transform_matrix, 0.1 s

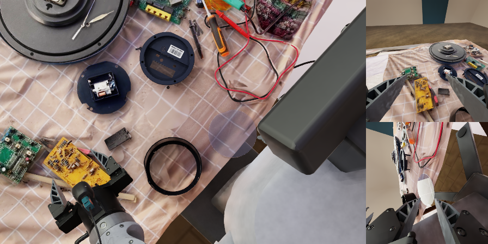R 49 -105 35, 74 35 -58, -52 -25 -82, 30. L 265 198 208, 82 -11 -57, -13 -99 0, 83. Camera 87 112 1139, 11 -11 -99, -73 -68 0
right matrix: 0.428 -0.521 0.738 0.049 -0.904 -0.252 0.345 -0.105 0.006 -0.815 -0.579 0.035; gripper: 0.030
left matrix: 0.560 -0.135 0.817 0.265 -0.073 -0.991 -0.113 0.198 0.825 0.004 -0.565 0.208; gripper: 0.083

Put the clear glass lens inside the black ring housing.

right matrix: 0.423 -0.517 0.744 0.052 -0.906 -0.241 0.348 -0.102 0.000 -0.822 -0.570 0.037
